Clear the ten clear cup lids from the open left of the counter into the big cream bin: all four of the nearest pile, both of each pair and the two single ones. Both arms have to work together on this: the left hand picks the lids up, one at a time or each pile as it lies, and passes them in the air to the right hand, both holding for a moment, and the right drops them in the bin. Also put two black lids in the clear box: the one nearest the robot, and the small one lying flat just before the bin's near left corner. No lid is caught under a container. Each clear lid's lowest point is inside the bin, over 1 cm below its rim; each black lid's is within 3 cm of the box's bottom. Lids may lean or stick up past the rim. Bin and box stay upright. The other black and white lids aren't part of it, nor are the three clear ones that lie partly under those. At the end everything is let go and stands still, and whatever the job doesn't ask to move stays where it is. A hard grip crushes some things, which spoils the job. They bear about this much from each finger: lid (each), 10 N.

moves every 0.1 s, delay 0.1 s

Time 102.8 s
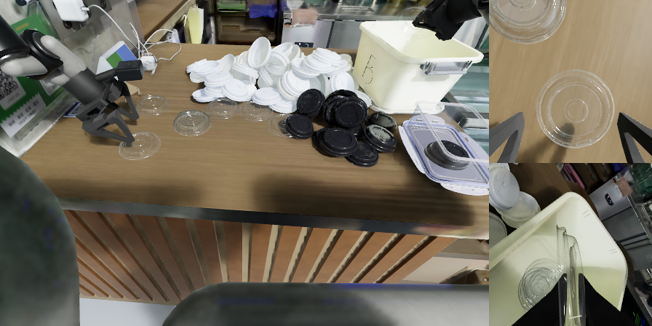C545 R603542410485550586559435548010e607550285 L440581357546589507519498402082e415511266

R503497502 L503508495
R501497501 L503505496
R501497500 L503504496
R501498500 L503504496
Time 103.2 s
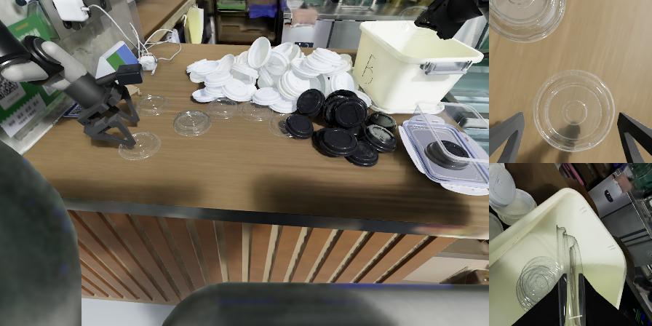C545 R604542410487550585560435547010e607549285 L440582356546588507520498402082e415512266

R501498500 L503504496
R501498500 L502503497
R501498500 L501502498
R501498500 L501501499
hold
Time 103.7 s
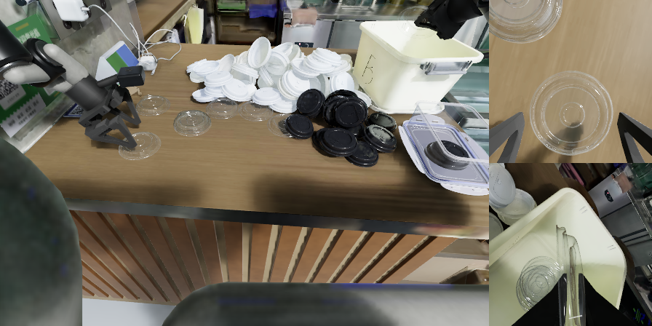C545 R604542410487550585560436547010e606549286 L441583356547588507519497402082e415512266

hold
R506507505497506505500 L502505499501498500500
R512515510495512510500 L502510499502497499500
R513520513494514512500 L502512499502497499500
R510520514494514512500 L499510500502496499500
R511517514495514511500 L501507501503497499494
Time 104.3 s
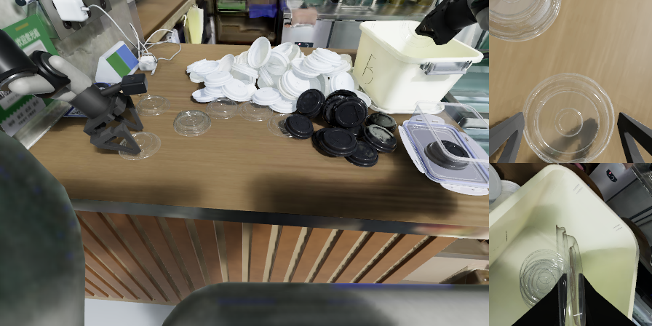C545 R609549414493556583575449541010e602549290 L442587355548588509522498403082e415513265

R510514514495514511500 L500506501502498499494
R505507509497508507539 L499503501501499500491
R499499504500502502539 L499501501501499500495
R498495501502500499526
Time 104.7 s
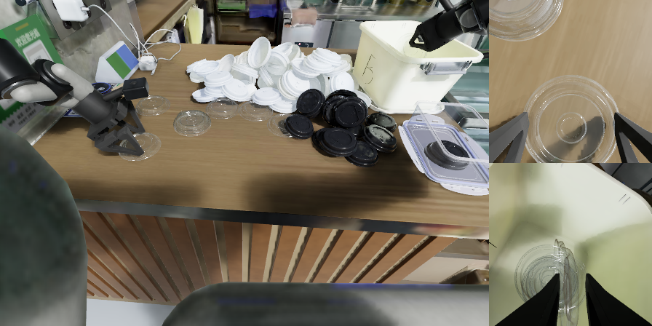C545 R612555418498561579587461532032e595547297 L442589355548587512524500403073e414513265

R500496500502500499507
R500496500
R501497500
hold
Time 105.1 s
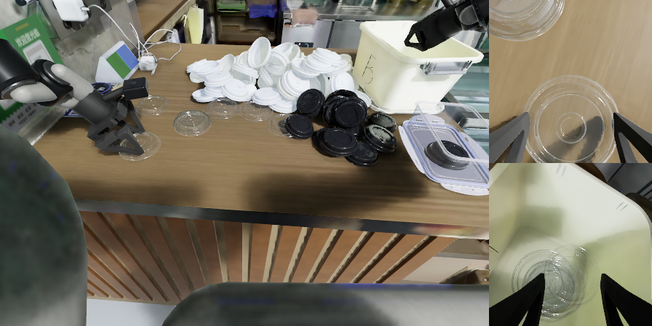C545 R611554418498559580586460532048e595547297 L442589356548587513524500403072e414513265

R498489498 L500495499
R495481497 L500489499
R489475494504494498500 L507477502500502499500
R482471492508487495500 L513468504499504497500
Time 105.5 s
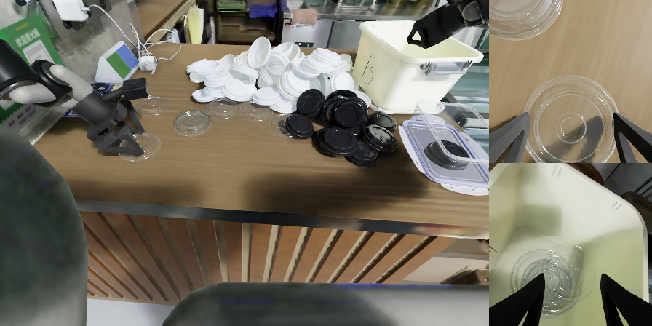C545 R611550417498558581586459531048e597547296 L442588355549587512525499403072e414512264

R479478489509484493500 L522465507500505496500
R482491486508486494500 L528467510501505497500
R478498484508485494500 L533473509500506497500
R476498483508485494500 L535475509500506496500
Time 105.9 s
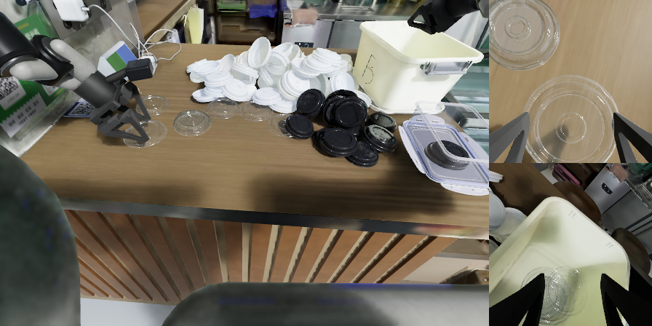C545 R603539413487547587574447540048e602550290 L449579356552585508520497402072e415511265

R476499482508485494500 L536476509501506496500
R475501482508485494500 L536478509501506496500
R475503482508484494500 L537478509500506497500
R475505481508484494500 L536479509500506497500
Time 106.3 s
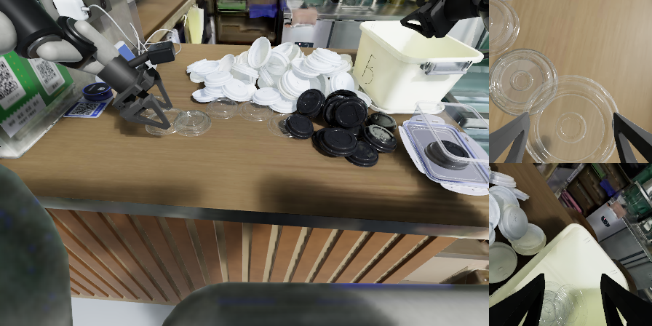C545 R593537407472537589560435546048e607557282 L462573359557582505514496401072e417511270

R476505481508485494500 L537479509500506496500
R474506481508485494500 L536480509500505496500
R474507481509485494500 L535481509500505496500e506507518
R475507480509485494500 L534481510500505497500e507507518
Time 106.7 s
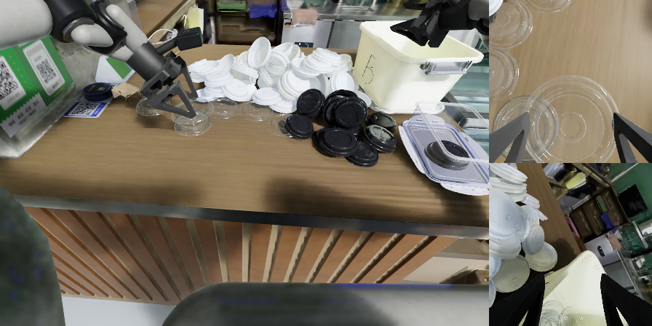C545 R584537399457528586544423547048e609563276 L476568362561579500507495400072e420512276

R475507480508485494500 L535484508500505497500
R475506480508485494500 L536491505498506497500
R475505481509485493500 L534486508499505496500
R475507481509485493500 L534484510500505496500
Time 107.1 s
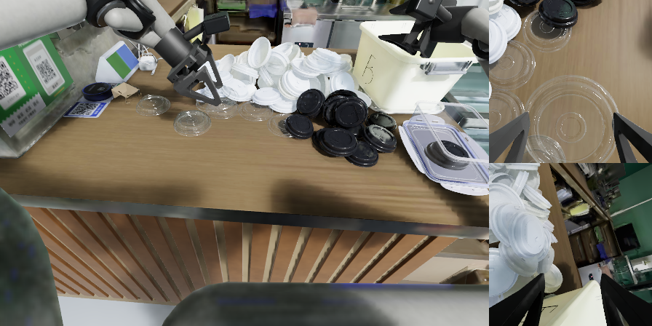C545 R574539392443522579527414544048e610567272 L489563364564577496501494400072e423515283

R476508481509485494500 L535484509500505496500
R477509481509485494500 L536485508500505496500
R477510483508485494500 L535485508500505497500
R478511484508486494500 L535484509500505497500
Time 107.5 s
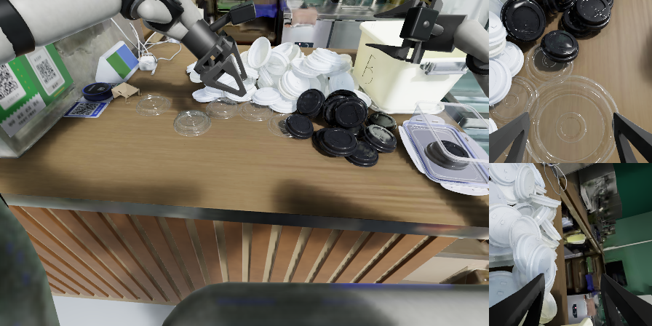C545 R563539384428517568510407534048e609568271 L502560367568573492495493400072e429518291

R477509484509486493500 L536483509500505497500
R476508483509485493500 L536483509500505496500
R475507485509485494500 L536483508500506496500e523507520
R476506486510486494500 L535484508500505497500
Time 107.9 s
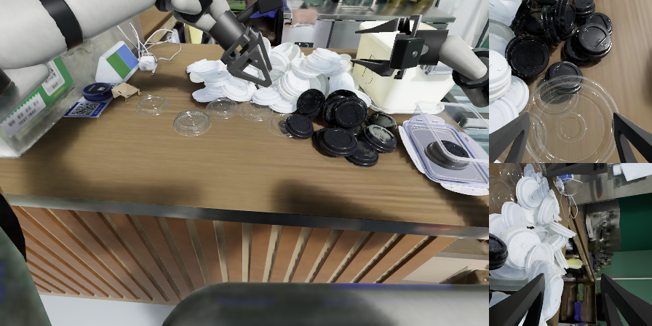C545 R554544377418518554494403524048e608569273 L515556371570570487489493401072e437520298

R474506488510486494500 L536484508499505496500
R473506490509485495500 L535489507498505497500
R472506497506491497500 L529488506500505497500
R474504503502497499500 L522488503500505497500
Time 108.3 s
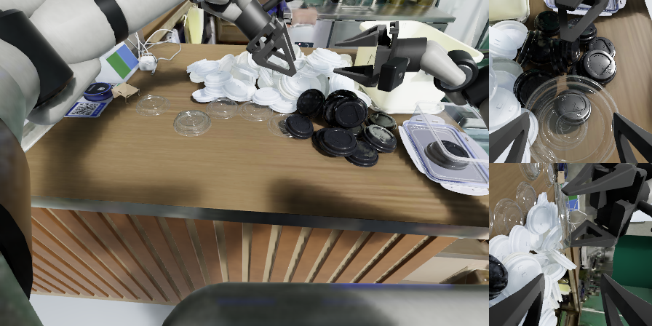C545 R544548373410520540483402509048e605568278 L527553374572567483483492402072e446522304

R477505504 L514490503500504497500
R484501501 L507491503
R487500502 L504492500
R488501503 L501494500
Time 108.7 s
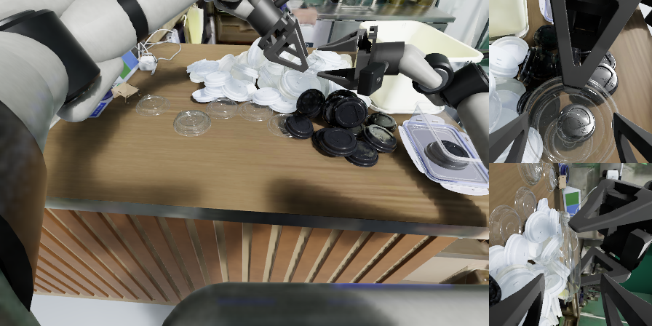C545 R537550374410520539482402509048e602571280 L532552375573565480480493402072e451523306

R487502503 L500494500
R489501503 L500494500
R491500503 L501494500
R491501503 L501495500
